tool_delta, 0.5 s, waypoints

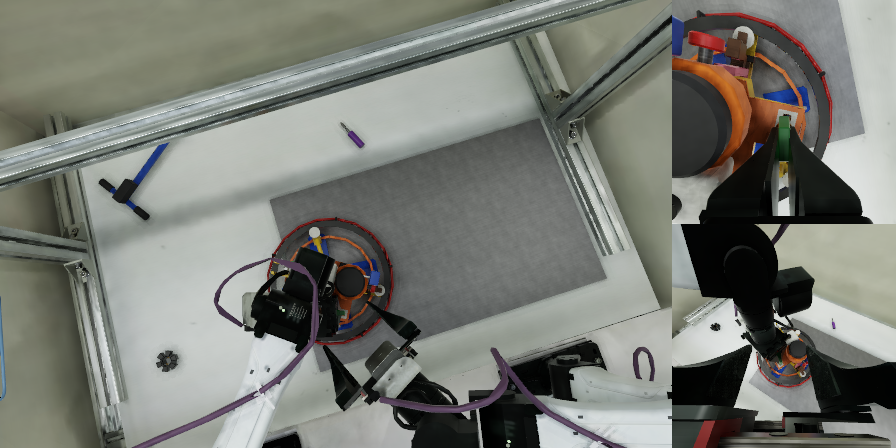R 22 680 -26, -70 17 69, 69 -7 72, 85. L -6 838 -2, 10 99 1, 2 1 -100, 8. Camera 956, 0 98 19, 100 0 0

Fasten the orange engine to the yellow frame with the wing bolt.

R519532511552498489501 L499498498502498499492
